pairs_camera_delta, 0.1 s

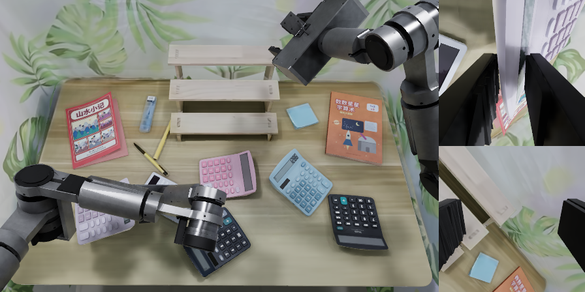R 142 -222 627, -17 -37 91, 64 -75 -19, 72. L -210 117 712, -66 12 74, -75 -9 -66, 19. Camera 779, 1 -46 -89

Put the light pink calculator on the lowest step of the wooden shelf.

R: position x=+0 y=+0 z=+0 | L: position x=+26 y=-21 z=+0 rotation rx=-0.2 ry=+2.4 rz=+4.5 grip=-19
